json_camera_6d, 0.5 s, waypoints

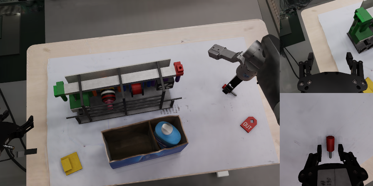R 324 -24 1070, -6 30 95, 68 -68 26, 36. L -362 74 877, 17 -54 83, 98 21 -6, 70. Camera 1030, 0 -36 -93
{"right": {"position": [0.324, -0.024, 1.070], "rotation": [-0.731, -0.663, 0.162, 0.680, -0.685, 0.263], "gripper": 0.036}, "left": {"position": [-0.362, 0.074, 0.877], "rotation": [0.137, -0.817, -0.560, 0.977, 0.206, -0.062], "gripper": 0.070}}

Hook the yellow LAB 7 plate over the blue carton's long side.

{"right": {"position": [0.325, -0.027, 1.063], "rotation": [-0.734, -0.661, 0.158, 0.676, -0.689, 0.261], "gripper": 0.036}, "left": {"position": [-0.316, 0.134, 0.907], "rotation": [0.475, -0.797, -0.373, 0.831, 0.546, -0.109], "gripper": 0.064}}
